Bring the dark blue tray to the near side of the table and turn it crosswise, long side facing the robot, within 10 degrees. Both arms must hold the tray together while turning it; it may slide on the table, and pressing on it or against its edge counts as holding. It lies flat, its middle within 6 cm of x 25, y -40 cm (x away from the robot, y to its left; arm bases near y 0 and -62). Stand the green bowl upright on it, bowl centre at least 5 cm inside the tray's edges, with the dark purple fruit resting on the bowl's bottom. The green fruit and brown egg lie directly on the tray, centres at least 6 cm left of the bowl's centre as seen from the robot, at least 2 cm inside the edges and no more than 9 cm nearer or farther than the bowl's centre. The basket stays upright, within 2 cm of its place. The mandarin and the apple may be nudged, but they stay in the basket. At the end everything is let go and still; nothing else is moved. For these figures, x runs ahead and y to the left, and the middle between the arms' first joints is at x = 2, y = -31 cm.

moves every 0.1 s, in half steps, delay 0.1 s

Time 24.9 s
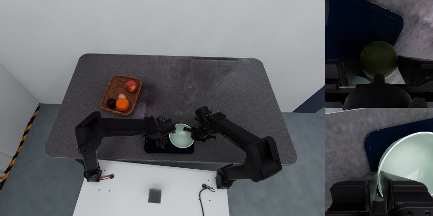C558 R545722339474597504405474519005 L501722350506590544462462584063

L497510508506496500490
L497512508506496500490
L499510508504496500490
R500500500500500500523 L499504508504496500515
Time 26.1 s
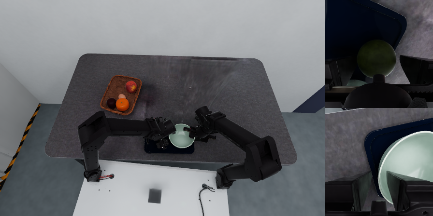C558 R545722339475597504405474519026 L501725350506589545461460583077

hold
hold
R504486500 L499480490
R508474499 L496462480
R516466497 L484446481
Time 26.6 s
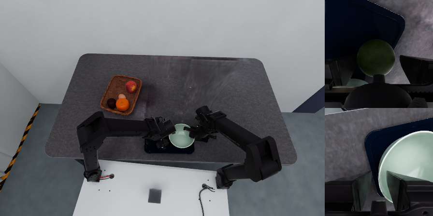C558 R545720339474597504405474520026 L500723350506589546461460583077

R523464492 L471442488496498500500
R531468489505498494512 L456454506492498503500
R537472491513498489512 L447468518486500503500
R546478492517500487519 L442480529484502505500
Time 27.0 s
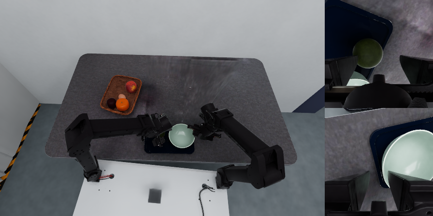C558 R549713338475597507405474519034 L494713350505590544459462583077

R552486492517500485513 L444484533484504505500
R551490490517500483519 L449490534484504503500
R552492492517500483513 L449492534484506503500
R552494494519500484520 L449492534484506501500
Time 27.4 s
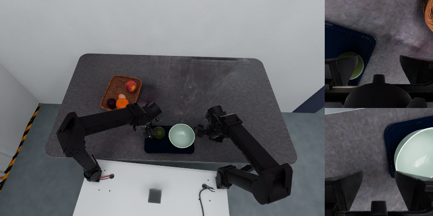C558 R558709337483597518403480516058 L482710357502593536459468585077

R552494494519500484514 L451490534484506501500
R552494494519500484519 L451490534484506501500
R552494496519500482513 L451492534484506503500
R552494496519500482508 L449494534482506503500
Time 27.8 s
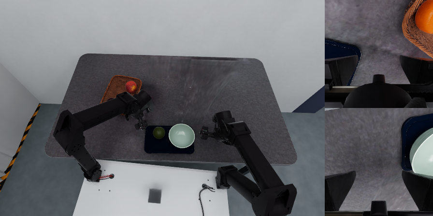C558 R567708336492595531402487514083 L472708365501596529460474588077

R552494496519500484500 L451494534482506501500
R552492498521500484500 L450494532482506501500
R550492498521498484500 L450494532482506501500
R550492498521498484500 L450494532482506501500
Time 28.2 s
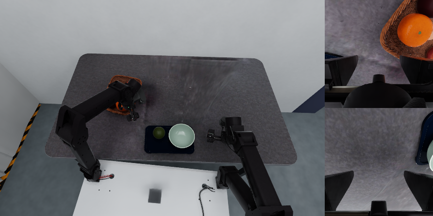C558 R577706334500591542401494514087 L461707374498598520460481590077

R548492498519498484500 L450494532484506499500
R526494502513496489500 L450494530482506499500
R506496505508496495500 L452494530482506499500
R500498506 L452494530482506499500
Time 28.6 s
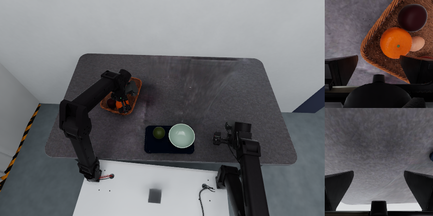C558 R584705333508587549401501514087 L450705382497599512461488591077

R500500506 L452494530482504499500
R498500504 L450496530482504499500
R498500504 L452498528480504500500
L473502512486504497500
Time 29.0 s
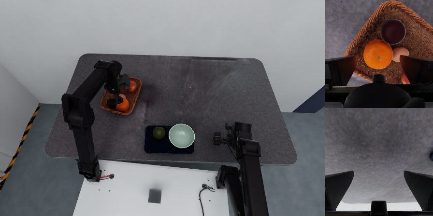C558 R584705334508586550401501514087 L439703390494600504461494592077

L478506506486504497500
L479508512486504497500
L473512514488504497500
L484510503490504497500
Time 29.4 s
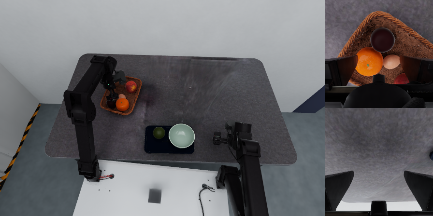C558 R584705334508586551401501514087 L432704395494600498462499592077

L496514498492504497500
L502520498492502497500
L500522498494502497500
L500520498496502496500
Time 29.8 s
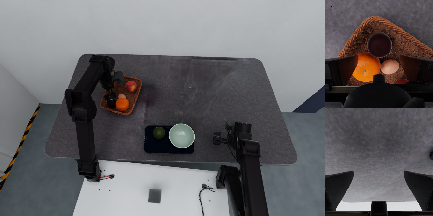C558 R584705334508586551401501514087 L430706396493600495462502593077

L500520498496502496500
L500520498496502496500
L500520496494502497500
L502518496494502497500
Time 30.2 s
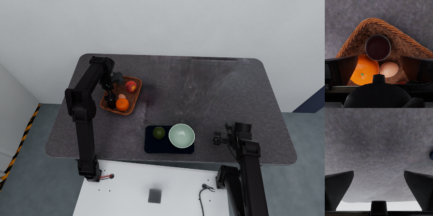C558 R584705334508586551401501514087 L429709396493600495463502593077

L503512494496502496500
L505508494
L505504494
L506502496
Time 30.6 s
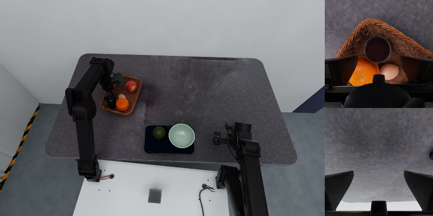C558 R584705334508586551401501514087 L429711396493600494463503593077

L506502496
L506502496
L504502496
hold
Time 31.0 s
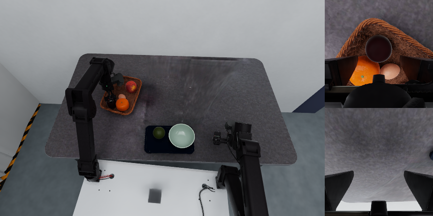C558 R584705334508586551401501514087 L429711396494600493463504593077

hold
hold
L500526498
L498544498
L498540500
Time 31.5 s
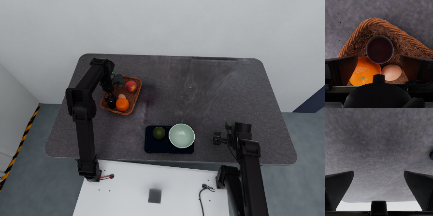C558 R584705334508586551401501514087 L429713395495600492464506593077

L498532504
L500530502
L500530502
L498524502
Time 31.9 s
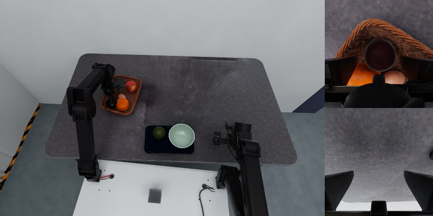C558 R584705334508586551401501514087 L429720395495600492463505593077

L498520502
L500512502
L500514502
L500516500
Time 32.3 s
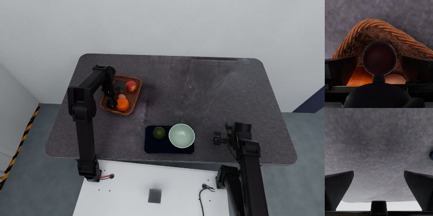C558 R584705334508586551401501514087 L429723395495600493463505593077

L500518500
L500516500
L500510500500498500470
L500504500500498500470
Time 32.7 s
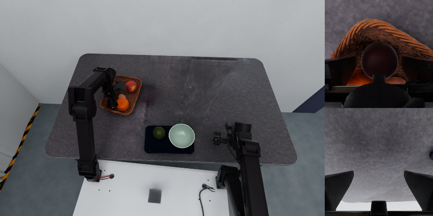C558 R584705334508586551401501514087 L429726395495600493463505593070

L500502500500498500483
L500502500500498500490
L500500502500498500490
L500500500500498500490
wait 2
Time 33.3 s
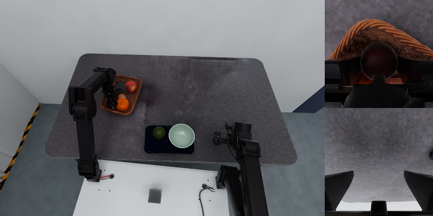C558 R584705334508586551401501514088 L429726395495600492463505593057

hold
hold
L500478502
L500458502
L504436500
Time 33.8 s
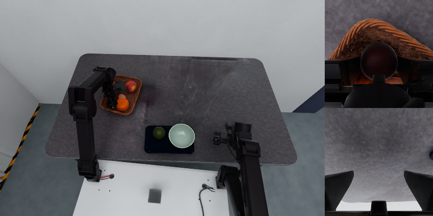C558 R584705334508586551401501514088 L429724395495600492463505593057

L506426496
L517426491
L527430484
L542444474500502498490
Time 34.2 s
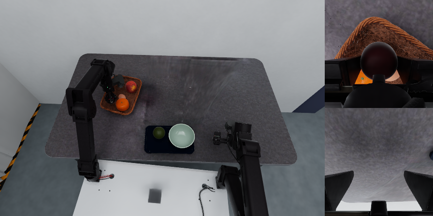C558 R584705334508586551401501514088 L430712395495600493463505593057

L550454470
L560470467502502496490
L563486463
L565496465
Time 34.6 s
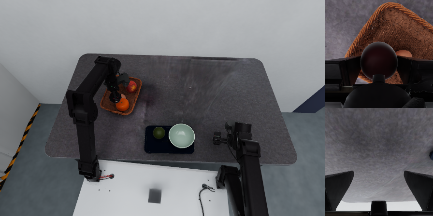C558 R584705334508586551401501514088 L440704389496600493464505593057

L566500469502498498490
L564500469504498496490
L564500469504500496490
L564500469
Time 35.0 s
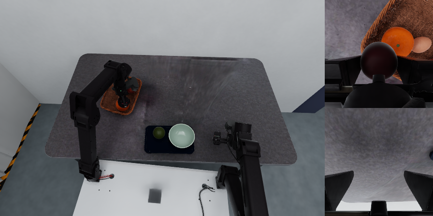C558 R584705334508586551401501514088 L453705383498600493464506593057

L566502469504500496490
L564500469506498496490
L564500471506498496490
L566500471
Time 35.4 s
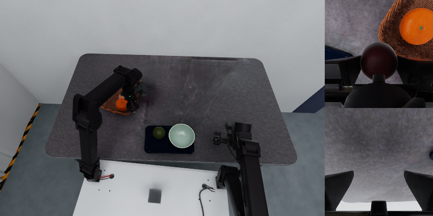C558 R584705334508586551401501514088 L465705376500600495465505594057

L566500471
L564500469504498498490
L564502469504498496490
L564502469
